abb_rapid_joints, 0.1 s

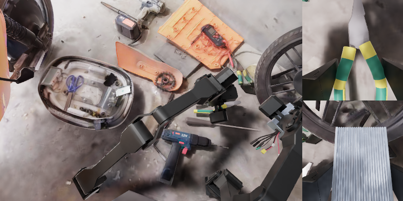R joints -42 67 59 -49 3 5, 214 -436 183, 37 -40 -84, -74 -67 0, 60. L joints -53 145 127 -47 14 27, 318 -268 37, 6 -48 -88, -99 -11 -1, 55. Camera 32 1 853, 34 1 -94, 2 -100 -1
T_ROB_R: MoveAbsJ [-42.1,66.8,58.7,-48.9,2.7,4.6], vmax, fine, tool0;
T_ROB_R: g_MoveTo 60.0;
T_ROB_L: MoveAbsJ [-53.4,145.4,127.4,-46.5,13.8,27.4], vmax, fine, tool0;
T_ROB_L: g_MoveTo 54.6;

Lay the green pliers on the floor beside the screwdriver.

T_ROB_R: g_MoveTo 19.3;
T_ROB_L: MoveAbsJ [-53.5,146.2,128.3,-47.0,13.7,27.3], vmax, fine, tool0;
T_ROB_L: g_MoveTo 13.5;
